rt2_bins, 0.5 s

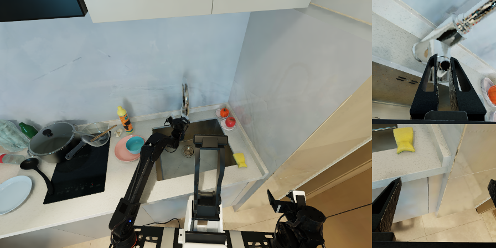R 142 -335 159, 91 -3 -42, -2 -100 3, 93. L 627 135 94, 98 3 -22, 17 -73 66, 9. Camera -98 63 883, 65 4 -76, 5 -100 -1

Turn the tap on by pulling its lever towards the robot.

0 128 128 128 128 128 128 0 125 125 126 130 116 139 173
